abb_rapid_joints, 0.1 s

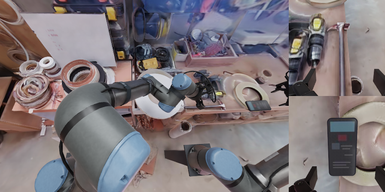R joints -137 -139 -52 101 -90 42, 313 -882 158, 0 0 -100, 100 0 0, 88. L joints -137 -129 -93 -14 62 34, 333 -398 154, -1 -68 -73, -100 2 0, 88. Camera 72 1 808, 42 -5 -91, -6 -100 3
T_ROB_R: MoveAbsJ [-136.9,-138.9,-52.1,100.9,-89.9,41.6], vmax, fine, tool0;
T_ROB_R: g_MoveTo 87.6;
T_ROB_L: MoveAbsJ [-137.2,-128.6,-92.9,-14.2,62.0,34.0], vmax, fine, tool0;
T_ROB_L: g_MoveTo 87.6;

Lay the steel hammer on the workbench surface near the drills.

Stop;
